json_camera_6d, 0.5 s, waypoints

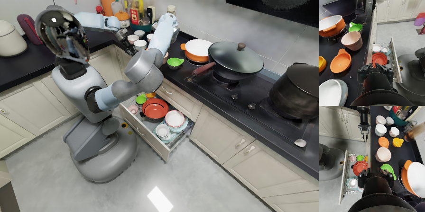R 16 -328 958, -7 20 98, 71 -68 19, 34. L -175 -375 1143, 52 71 47, -65 69 -33, 15. Camera 1334, 1 -61 -79
{"right": {"position": [0.016, -0.328, 0.958], "rotation": [-0.705, -0.704, 0.091, 0.706, -0.683, 0.188], "gripper": 0.034}, "left": {"position": [-0.175, -0.375, 1.143], "rotation": [0.563, 0.135, -0.815, -0.645, 0.688, -0.332], "gripper": 0.015}}

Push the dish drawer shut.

{"right": {"position": [0.026, -0.288, 0.922], "rotation": [-0.617, -0.785, 0.049, 0.785, -0.611, 0.099], "gripper": 0.034}, "left": {"position": [-0.197, -0.311, 1.150], "rotation": [0.594, 0.031, -0.804, -0.607, 0.673, -0.422], "gripper": 0.016}}
